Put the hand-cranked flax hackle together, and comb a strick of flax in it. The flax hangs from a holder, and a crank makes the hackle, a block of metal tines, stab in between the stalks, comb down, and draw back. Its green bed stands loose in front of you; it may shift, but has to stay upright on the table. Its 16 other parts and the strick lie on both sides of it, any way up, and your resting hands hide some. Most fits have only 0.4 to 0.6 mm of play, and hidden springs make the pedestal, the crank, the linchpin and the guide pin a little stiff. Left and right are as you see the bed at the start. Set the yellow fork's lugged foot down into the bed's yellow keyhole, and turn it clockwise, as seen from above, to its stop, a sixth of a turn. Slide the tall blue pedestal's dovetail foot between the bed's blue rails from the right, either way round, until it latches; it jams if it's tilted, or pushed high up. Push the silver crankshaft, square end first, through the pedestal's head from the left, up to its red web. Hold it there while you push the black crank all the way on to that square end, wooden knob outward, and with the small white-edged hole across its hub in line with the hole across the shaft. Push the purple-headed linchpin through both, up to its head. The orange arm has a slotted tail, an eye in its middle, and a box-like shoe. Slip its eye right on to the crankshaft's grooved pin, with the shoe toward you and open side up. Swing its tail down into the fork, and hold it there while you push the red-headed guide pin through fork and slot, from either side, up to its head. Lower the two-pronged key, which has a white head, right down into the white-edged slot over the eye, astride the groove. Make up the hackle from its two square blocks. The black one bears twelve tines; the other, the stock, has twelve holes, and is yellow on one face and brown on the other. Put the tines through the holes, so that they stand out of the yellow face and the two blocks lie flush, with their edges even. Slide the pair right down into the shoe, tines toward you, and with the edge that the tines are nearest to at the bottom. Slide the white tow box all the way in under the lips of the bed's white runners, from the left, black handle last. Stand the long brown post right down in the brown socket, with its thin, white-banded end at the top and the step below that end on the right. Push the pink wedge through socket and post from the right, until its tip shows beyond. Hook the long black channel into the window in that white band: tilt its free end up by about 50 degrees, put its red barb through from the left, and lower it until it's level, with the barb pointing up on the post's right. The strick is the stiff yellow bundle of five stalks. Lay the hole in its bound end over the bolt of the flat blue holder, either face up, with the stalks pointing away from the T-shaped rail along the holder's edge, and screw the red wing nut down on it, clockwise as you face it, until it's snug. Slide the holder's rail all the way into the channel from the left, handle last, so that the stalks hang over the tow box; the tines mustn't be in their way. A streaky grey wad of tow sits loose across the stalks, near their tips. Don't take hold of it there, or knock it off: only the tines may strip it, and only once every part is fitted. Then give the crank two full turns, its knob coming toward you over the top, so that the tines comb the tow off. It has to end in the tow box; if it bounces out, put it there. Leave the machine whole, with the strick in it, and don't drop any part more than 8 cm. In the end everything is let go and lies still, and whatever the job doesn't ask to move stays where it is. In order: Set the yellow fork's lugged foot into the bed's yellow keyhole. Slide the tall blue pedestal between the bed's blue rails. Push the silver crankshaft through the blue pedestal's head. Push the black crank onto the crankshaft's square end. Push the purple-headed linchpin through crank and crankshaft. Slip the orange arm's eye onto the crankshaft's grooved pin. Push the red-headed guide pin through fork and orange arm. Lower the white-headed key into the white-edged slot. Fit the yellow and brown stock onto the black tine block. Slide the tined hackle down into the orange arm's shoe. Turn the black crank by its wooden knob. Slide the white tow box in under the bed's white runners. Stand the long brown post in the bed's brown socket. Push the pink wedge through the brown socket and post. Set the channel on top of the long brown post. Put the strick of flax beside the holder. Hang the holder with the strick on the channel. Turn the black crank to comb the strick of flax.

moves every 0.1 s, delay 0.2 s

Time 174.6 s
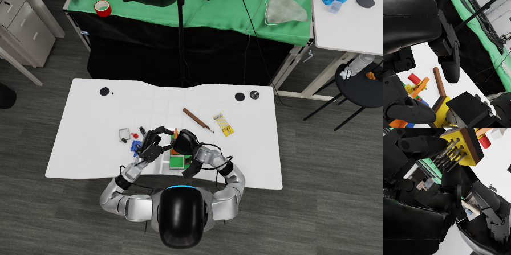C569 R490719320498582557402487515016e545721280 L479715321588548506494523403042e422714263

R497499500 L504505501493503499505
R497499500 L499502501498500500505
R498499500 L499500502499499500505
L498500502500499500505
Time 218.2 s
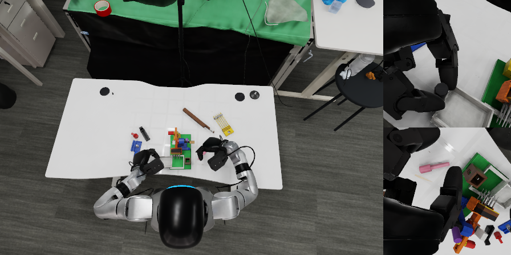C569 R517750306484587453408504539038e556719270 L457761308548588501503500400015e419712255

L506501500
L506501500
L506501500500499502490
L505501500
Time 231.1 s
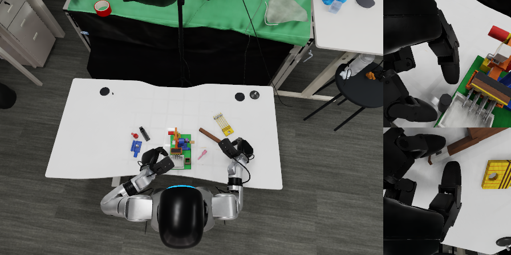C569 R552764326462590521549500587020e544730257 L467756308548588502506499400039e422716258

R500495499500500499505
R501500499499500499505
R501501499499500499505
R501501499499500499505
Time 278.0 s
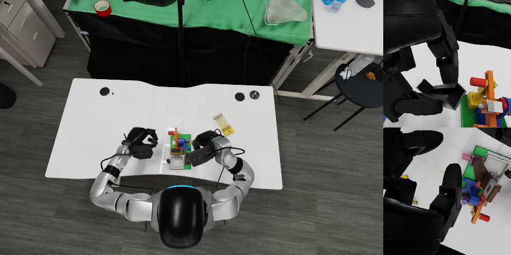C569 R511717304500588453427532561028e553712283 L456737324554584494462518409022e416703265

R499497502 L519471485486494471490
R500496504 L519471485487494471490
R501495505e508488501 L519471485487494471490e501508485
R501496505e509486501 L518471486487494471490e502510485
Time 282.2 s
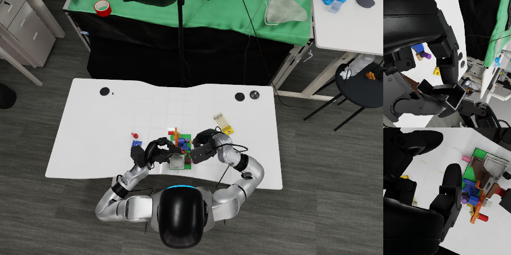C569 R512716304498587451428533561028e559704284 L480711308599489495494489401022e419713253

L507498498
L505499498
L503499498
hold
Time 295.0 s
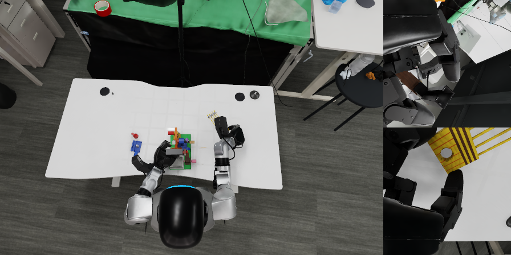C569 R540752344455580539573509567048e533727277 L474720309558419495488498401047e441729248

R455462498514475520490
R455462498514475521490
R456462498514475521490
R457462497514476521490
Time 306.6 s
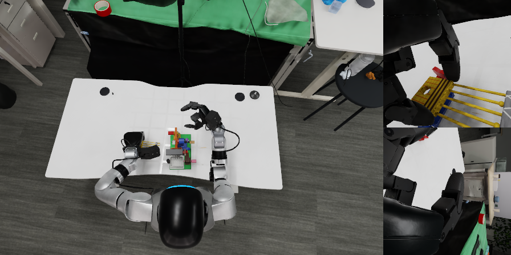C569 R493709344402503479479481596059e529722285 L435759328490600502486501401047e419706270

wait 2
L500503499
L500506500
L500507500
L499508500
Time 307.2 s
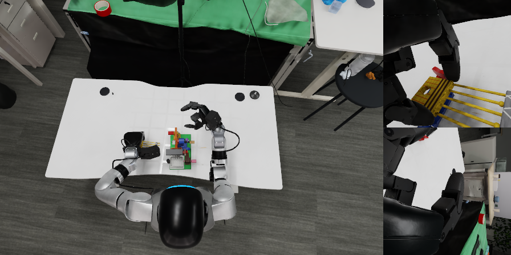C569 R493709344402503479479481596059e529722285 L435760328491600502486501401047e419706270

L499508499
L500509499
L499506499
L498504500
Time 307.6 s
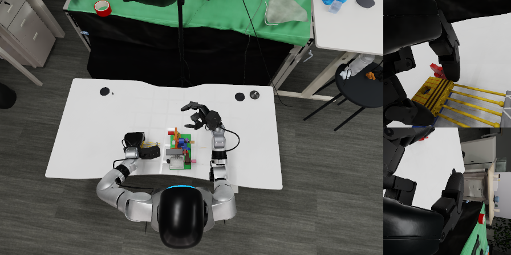C569 R493709344402503479479481596059e529722285 L435762328491600502486501401047e420708271

L499502499
L500502498
L502502498
L503502498
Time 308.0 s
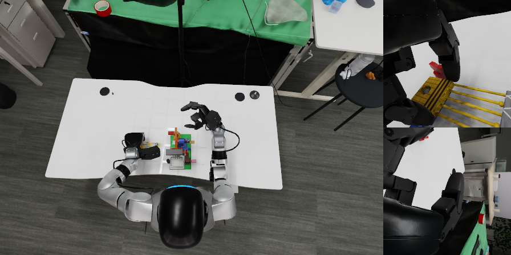C569 R493709344402503479479481596059e529722285 L435763328491600502486501401047e421708271

L503502499
L502502500
L501502500
L499502501
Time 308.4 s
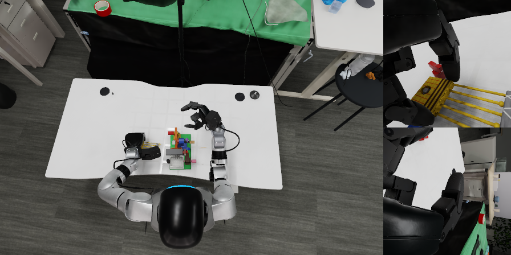C569 R493709344402503479479481596059e529722285 L435763328491600502486501401047e421709271

L499501501
L499501500
L500500499
L501501498
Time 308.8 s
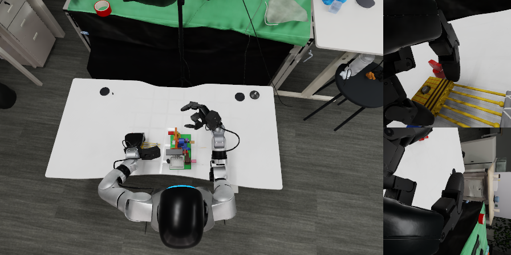C569 R493709344402503479479481596059e529722285 L435764328490600502486500401047e421709271

L501501498
L502501498
L502501500
L502501501
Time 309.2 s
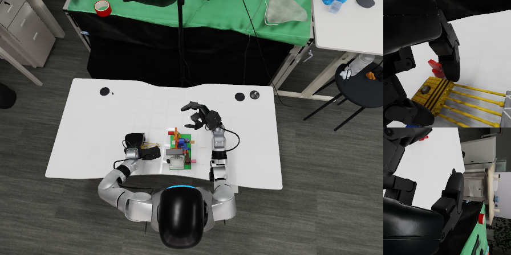C569 R493709344402503479479481596059e529722285 L435764328491600502486501401047e421709271

L500502501
L499501501
L498501501
L499500500
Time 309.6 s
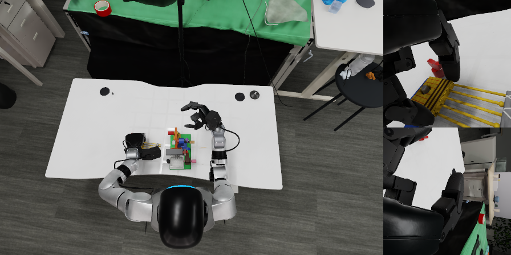C569 R493709344402503479479481596059e529722285 L435764328490600502486500401047e421709271

L500501499
hold
L501501499
L502501500
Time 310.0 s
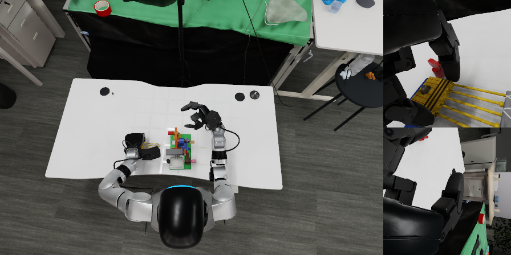C569 R493709344402503479479481596060e529722285 L435765328490600502486501401047e421709271

hold
hold
hold
hold
L500503500
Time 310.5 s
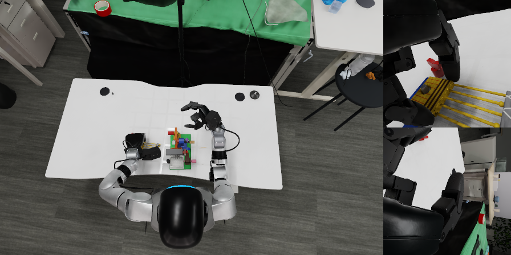C569 R493709344402503479479481596060e529722285 L435765328491600502486501401047e421709271

L500505500
L499506501
L499506501
L499504500
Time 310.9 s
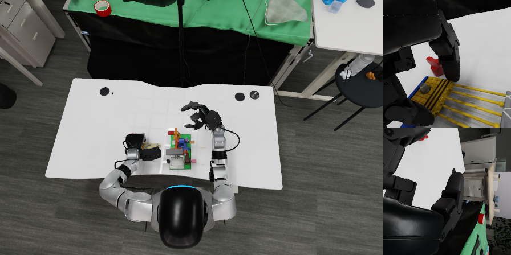C569 R493709344402503479479481596060e529722285 L435766328490600502486501401047e422710271

hold
hold
hold
L500500500501500499526
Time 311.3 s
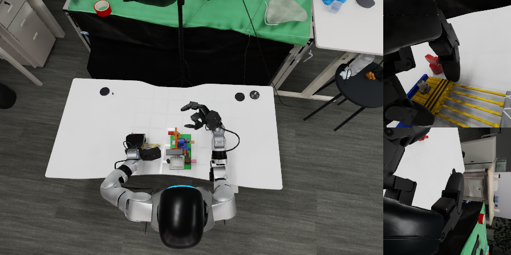C569 R493709344402503479479481596060e529722285 L435767328490600502486501401047e422711271

L500500500501500499526
L500501500500500500522
L499501499500500500513
L499501499500500500509
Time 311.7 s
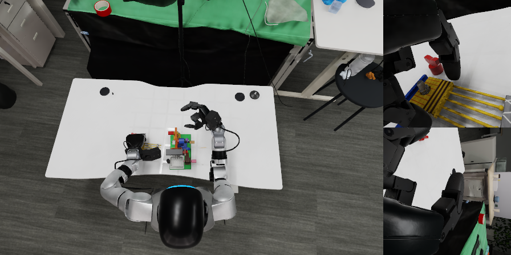C569 R493709344402503479479481596060e529722285 L435767328491600503485502401058e422711271

L501500500500500500507
L500500500500500500506
L500500500500500500506
L501500500500500499505
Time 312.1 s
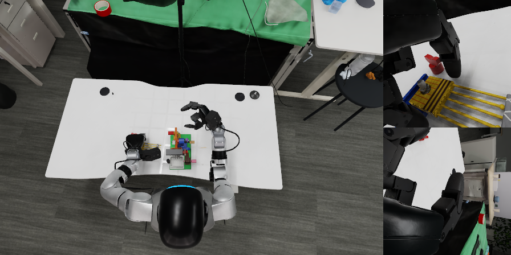C569 R493709344402503479479481596060e529722285 L435767328491600503486502401063e422710271

L501493500500500500505
L501486500500500500505
L503483499499500500505
L503484499
L503489500
L502494501
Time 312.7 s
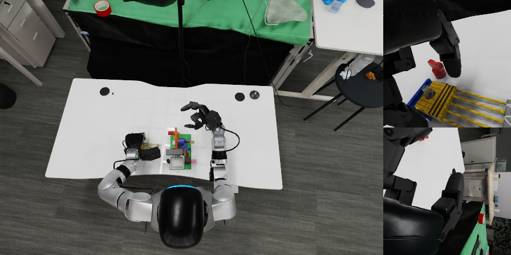C569 R493709344402503479479481596060e529722285 L436763328490599502485501401063e421708271

L501498502
L500498502
L500498501
hold
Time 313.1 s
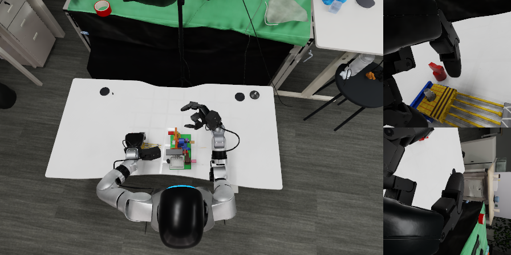C569 R493709344402503479479481596060e529722285 L436762328491600502485501401063e420708270

hold
hold
hold
L497486504502491497488
L494472507503482495488
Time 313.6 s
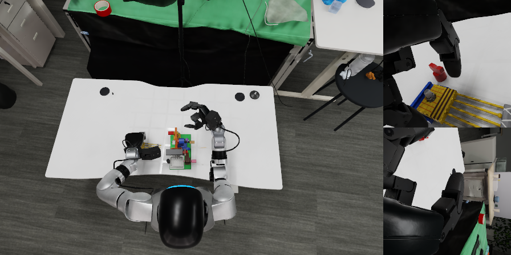C569 R493709344402503479479481596060e529722285 L436761328491600502485501401063e420707271

L492475509504473492490
L491487510504469491493
L488496511504467491500
L485499511504467492500
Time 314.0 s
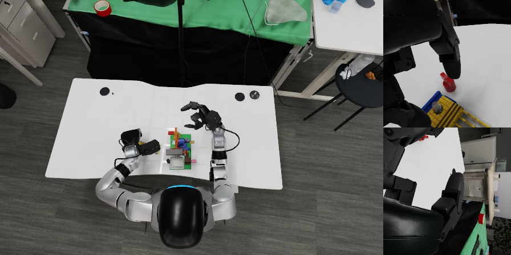C569 R493709344402503479479481596060e529722285 L434754331498600505513505401055e421708271

L483500511504466493500
L484499512504466493500
L483499511504466493500
L483500510504467493500
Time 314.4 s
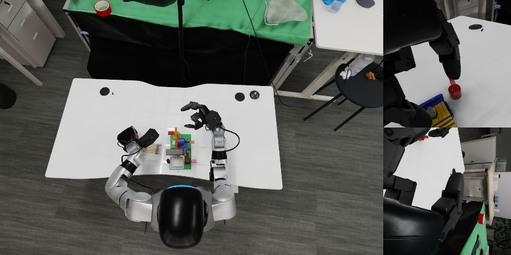C569 R493709344402503479479481596060e529722285 L431754336506599511551506414054e428714275

L483502510504467493500
L484503510503467493500
L486512508502471494500
L487520506502475495500
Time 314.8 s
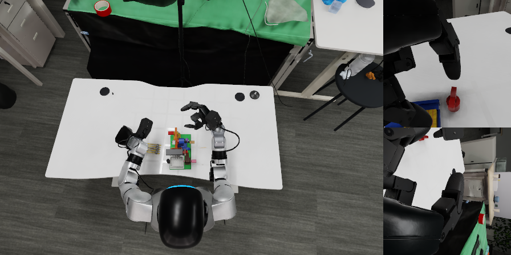C569 R493709344402503479479481596060e529722285 L426754340511597520581503442054e437717281

L491516504501486499500
L494507502501494502500
L498500502501500504500
L502497504501503503500
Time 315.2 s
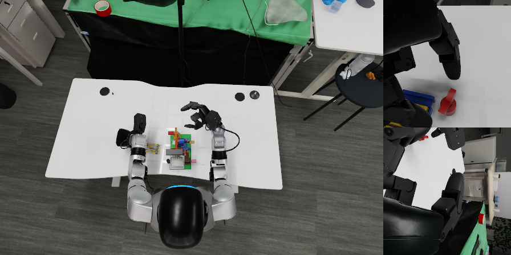C569 R493709344402503479479481596060e529722285 L423759341512597523593497464054e444716286

L502497503500503503500
L502497503500503503500
L501497503501502503500
L501498503
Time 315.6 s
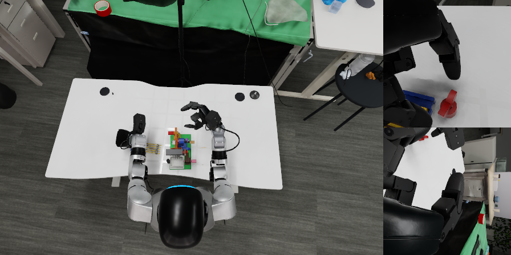C569 R493709344402503479479481596060e529722285 L423759341511597523593498463054e444716286

L501498502
L502499501
hold
hold
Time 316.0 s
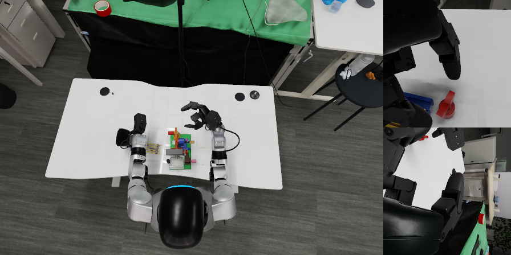C569 R493709344402503479479481596060e529722285 L423759342510596524592500462054e444716287

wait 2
L501509501
L502516503
L502518504
L500516504
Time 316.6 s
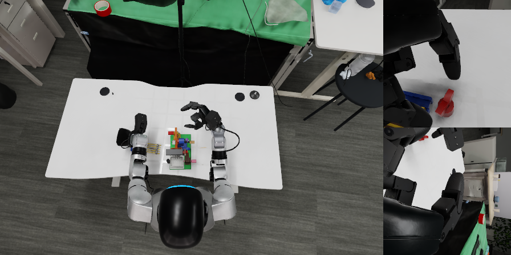C569 R493709344402503479479481596060e529722285 L424761342510597524592500461054e445715288

L499511501500499500460
L499507499499499500460
L499502499499500500460
L500501499499500499468
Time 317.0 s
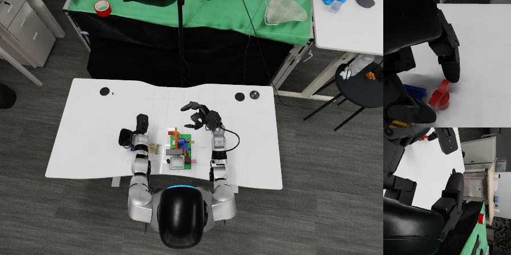C569 R493709344402503479479481596060e529722285 L424765343509597524593500462036e447712291

L500501499500500499468
L500501499500500499468
L501492496
L502482493
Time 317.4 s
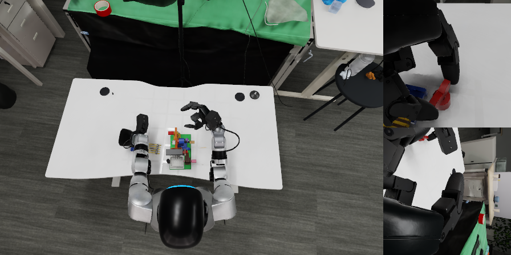C569 R493709344402503479479481596060e529722285 L424765344510597524593500462036e447713290

L504474494
L506470498
L504482498
L502492498
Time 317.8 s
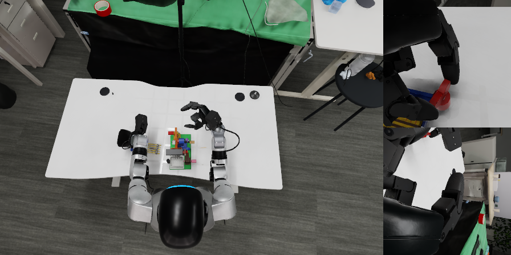C569 R493709344402503479479481596060e529722285 L424758341510597524592500462036e445716286

hold
hold
hold
hold
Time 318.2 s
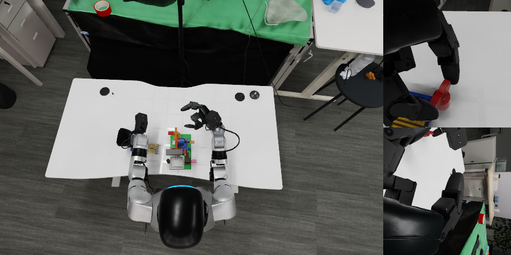C569 R493709344402503479479481596060e529722285 L425756341510597524592500462036e444717285

L503492487500497500490
L505483474499494500490
L505485474501494500490
L503490486502496500490
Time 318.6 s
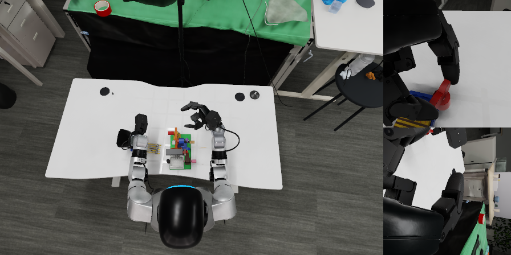C569 R493709344402503479479481596060e529722285 L426755336510597522593499464036e444719283

L500496496
L498497500
hold
hold
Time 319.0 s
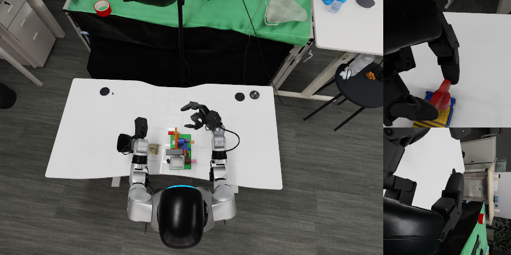C569 R493709344402503479479481596060e529722285 L427752333510597524594499467036e444722280

hold
L500501496500503501490
L501503493499506500490
L502504492499508500490
L505504493499507499490
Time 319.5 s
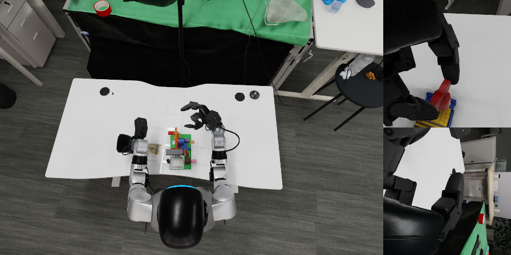C569 R493709344402503479479481596060e529722285 L426753332508597524594501465036e443722279

L505506494499504499490
L503507495
L502507496
L502505498
